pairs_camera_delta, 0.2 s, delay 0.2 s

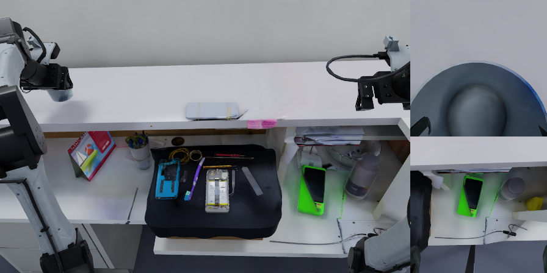R 386 -69 630, 6 30 95, 100 -1 -6, 98. L -437 -154 858, 4 11 99, 100 2 -5, 73. Camera 872, -3 -74 -67

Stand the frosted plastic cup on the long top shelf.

R: position x=+0 y=+0 z=+0 rotation rx=+0.1 ry=+0.0 rz=+0.0 | L: position x=+1 y=+25 z=+27 rotation rx=-2.8 ry=+0.3 rz=-1.8 grip=-5
